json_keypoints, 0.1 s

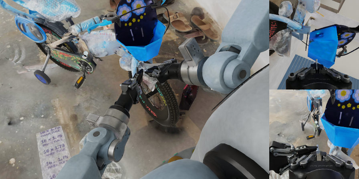R 397 -18 579, 72 21 -66, 29 -96 1, 11. L 413 -4 570, 59 -81 -6, 30 15 94, 5. Camera 31 255 1166, 47 -28 -84, -52 -86 0
{"right": {"points": [310.6, -43.6, 658.0, 392.7, -3.3, 578.7, 401.6, -33.2, 578.9]}, "left": {"points": [343.0, 93.1, 576.3, 417.0, -2.1, 581.3, 409.5, -5.9, 558.0]}}

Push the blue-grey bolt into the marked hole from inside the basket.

{"right": {"points": [310.7, -43.7, 658.0, 394.3, -8.8, 578.7, 400.0, -28.0, 578.8]}, "left": {"points": [342.8, 92.8, 576.3, 419.7, -0.8, 590.3, 406.6, -7.5, 549.1]}}
